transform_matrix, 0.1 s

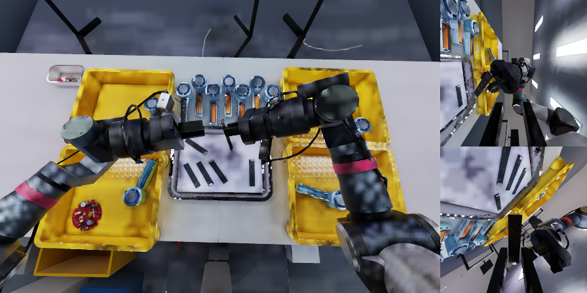R 320 -29 170, -2 87 -49, -72 33 61, 19. L 296 40 233, 18 -98 -1, 1 -1 100, 28. Camera 137 -11 622, 28 1 -96, 3 -100 0
right matrix: -0.694 -0.720 -0.016 0.320 -0.363 0.331 0.871 -0.029 -0.622 0.610 -0.491 0.170; gripper: 0.019
left matrix: 0.983 0.006 0.185 0.296 0.185 -0.008 -0.983 0.040 -0.004 1.000 -0.009 0.233; gripper: 0.028

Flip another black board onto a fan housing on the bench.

right matrix: -0.901 -0.434 -0.015 0.328 -0.134 0.246 0.960 -0.018 -0.413 0.867 -0.280 0.198; gripper: 0.000
left gripper: 0.027
